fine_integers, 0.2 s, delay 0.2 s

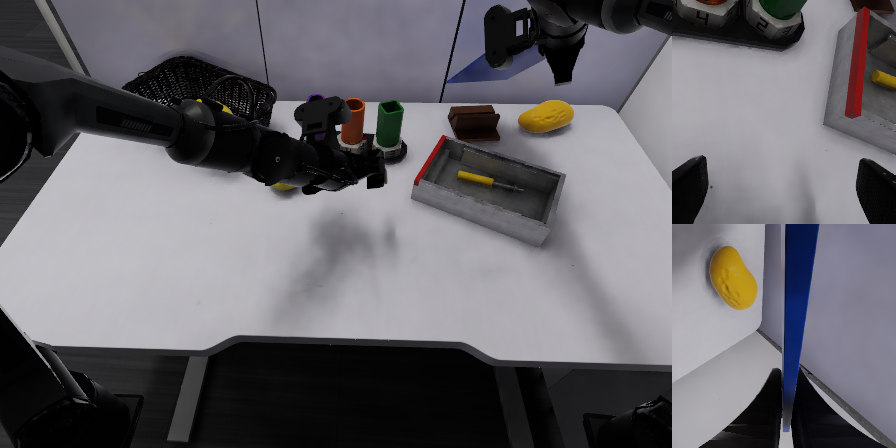R 508 -287 244, 68 -40 -62, 70 11 70, 4. L 365 9 91, 53 -44 -72, -22 -90 39, 82. Camera -93 16 536, 63 4 -77, 5 -100 -1
50783,-28660,24369,16475,15433,3100,401,36469,868,9149,25581,-1251,8251,8242

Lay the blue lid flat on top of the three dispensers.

54567,-24754,27739,14588,15595,6086,0,35380,2485,6528,27676,396,6230,8266
